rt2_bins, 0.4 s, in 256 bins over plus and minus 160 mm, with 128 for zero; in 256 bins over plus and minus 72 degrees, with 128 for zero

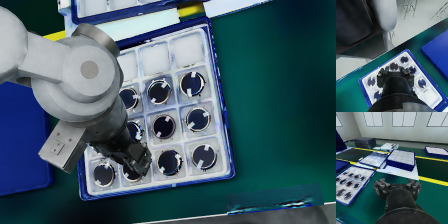R 296 -344 166, 77 21 -60, 27 -96 1, 102. L 180 53 39, -29 19 -94, 53 85 0, 45. Camera 114 -225 697, 22 29 -93, -12 -94 -32

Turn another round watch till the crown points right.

0 128 128 128 128 128 128 0 127 128 121 128 128 128 113
